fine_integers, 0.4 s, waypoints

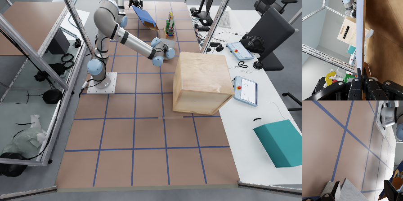R 488 -96 150, -37 76 -53, -23 47 85, 73. L 371 560 192, 44 -90 -5, -42 -15 -90, 4. Camera 421 -1124 993, 3 49 -87, 100 -3 2
48834,-9620,15007,5738,-25022,-13932,7309,37142,56028,19221,-10061,20435,-21618,402

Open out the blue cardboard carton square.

48822,-9618,15010,5735,-25023,-13934,7371,37976,53906,19393,-11029,20605,-22101,37
